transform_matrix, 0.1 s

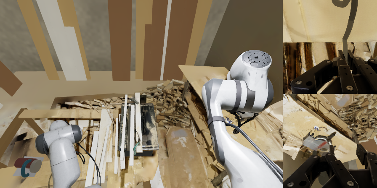R 435 -370 636, 41 -28 -87, 57 82 0, 45. L 433 691 -197, -1 0 -100, -23 97 0, 10. Camera -73 36 1136, 70 1 -71, 5 -100 3
right matrix: -0.713 0.569 0.409 0.435 0.492 0.823 -0.285 -0.370 -0.499 -0.002 -0.867 0.636; gripper: 0.045
left matrix: -0.972 -0.233 -0.007 0.433 -0.233 0.972 0.000 0.691 0.006 0.002 -1.000 -0.197; gripper: 0.010

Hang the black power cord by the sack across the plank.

right matrix: -0.713 0.569 0.408 0.434 0.494 0.822 -0.284 -0.370 -0.497 -0.001 -0.868 0.636
left matrix: -0.973 -0.232 -0.002 0.438 -0.232 0.973 0.008 0.695 0.001 0.008 -1.000 -0.212; gripper: 0.000
